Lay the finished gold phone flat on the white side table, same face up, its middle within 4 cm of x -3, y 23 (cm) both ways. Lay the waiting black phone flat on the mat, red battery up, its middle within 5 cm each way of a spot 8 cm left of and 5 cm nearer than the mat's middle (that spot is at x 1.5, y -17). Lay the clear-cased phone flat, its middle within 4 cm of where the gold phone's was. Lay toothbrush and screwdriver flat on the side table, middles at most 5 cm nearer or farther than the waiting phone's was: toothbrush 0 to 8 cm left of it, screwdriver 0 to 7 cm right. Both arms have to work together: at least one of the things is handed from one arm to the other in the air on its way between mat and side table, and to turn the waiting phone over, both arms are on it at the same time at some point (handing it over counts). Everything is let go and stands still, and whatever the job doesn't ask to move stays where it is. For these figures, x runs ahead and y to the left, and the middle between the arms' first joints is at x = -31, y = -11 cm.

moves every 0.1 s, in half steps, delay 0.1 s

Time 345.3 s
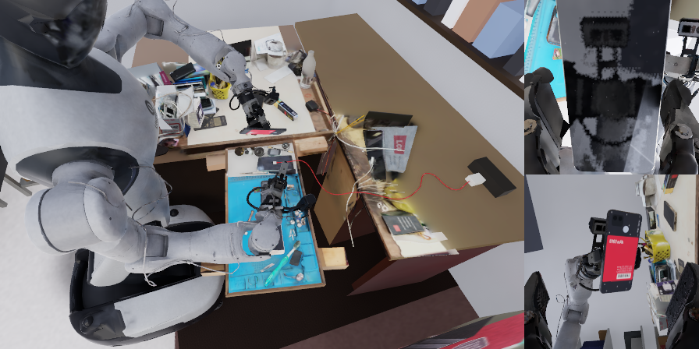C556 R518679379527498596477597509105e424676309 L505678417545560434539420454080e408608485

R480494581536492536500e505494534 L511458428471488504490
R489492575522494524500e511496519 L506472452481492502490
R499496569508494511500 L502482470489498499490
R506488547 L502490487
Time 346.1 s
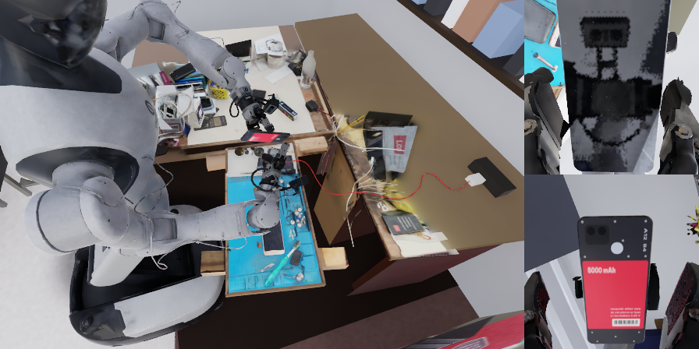C556 R516676400523482596456586527105e427674318 L507671405549549428544415471080e410610484

L502494496
L502494496
L501496498
hold
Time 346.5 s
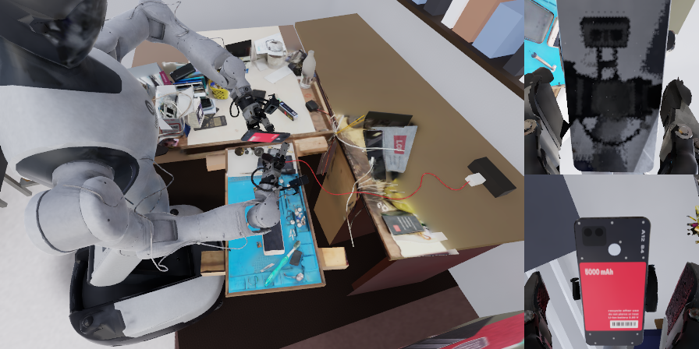C556 R516676400523482596456586526105e428674317 L507671405549549427544415472080e410610484

hold
R498496513
R498490526
R498484539
R499482547
R501486538e513500497
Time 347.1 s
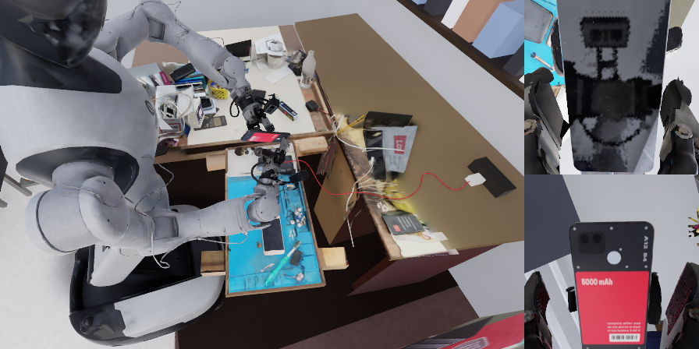C556 R516675405524483596456586526105e429673319 L507671405549549427544415472080e410610484

R503490526e514502489
R501500512
R500500504
R500500500500502500460
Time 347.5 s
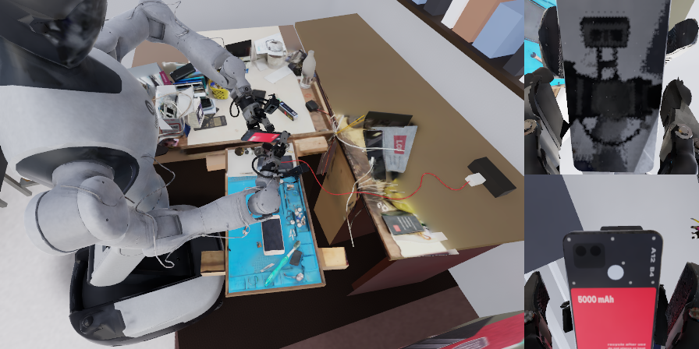C556 R517673410523483596456586526105e431673319 L507671404549549427544415472080e410610484

R500500500500502500460
R499500502500500500468e503502490
R499496502500500500481e504502491 L497504501
R499496502500500500481 L497504501
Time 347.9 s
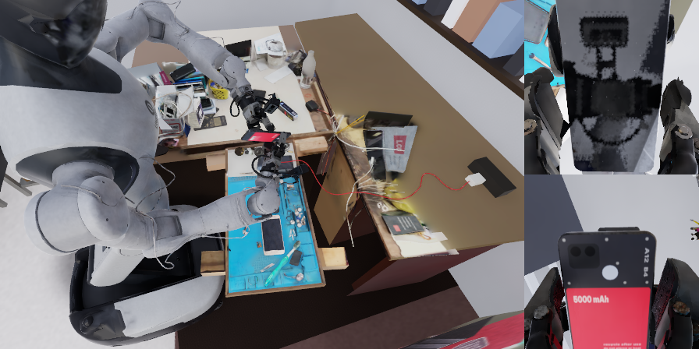C556 R517674410524483596456586526080e431673318 L507670404549548427543414472080e410610484

R499496502501500498481 L498504499
L498504499
L498504499
L498504499
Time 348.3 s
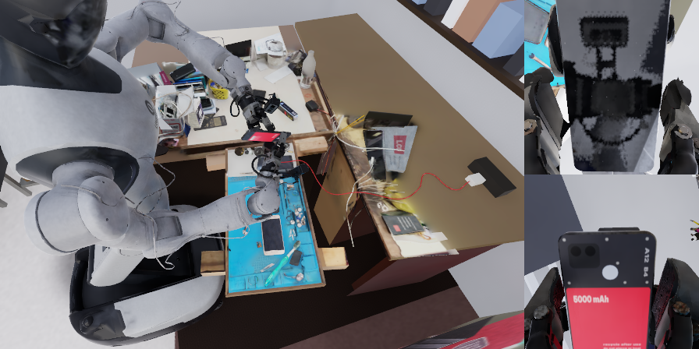C556 R517674410524483596456586526080e431673318 L507670405549548427543414472080e410610484

L498504499
L498504499
L498504499
L498504499
L498504499
L497504501501500503520
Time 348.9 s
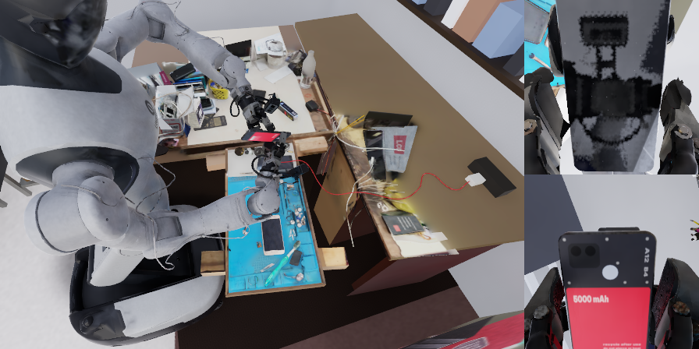C556 R517674410524483596456586526080e431673318 L507670405549548427543414472080e410610484

L497504501501500503520
L500502500500500500516
R503506495 L503496499
R500510482e499506475 L496494507
